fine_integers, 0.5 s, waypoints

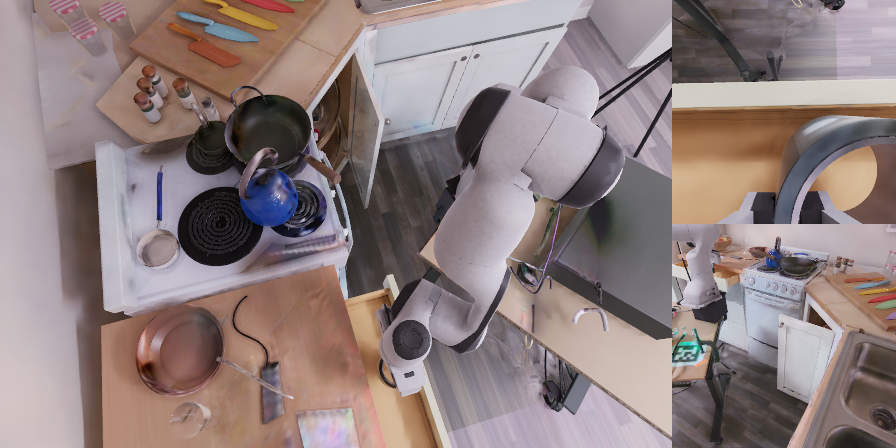R 434 264 4, -1 1 -100, 18 98 1, 12. Camera 591 267 1027, -16 -34 -93, -90 44 0
43371,26450,406,-2832,-31199,-182,1235

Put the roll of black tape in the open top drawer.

43803,26179,-4337,-2781,-31314,147,604
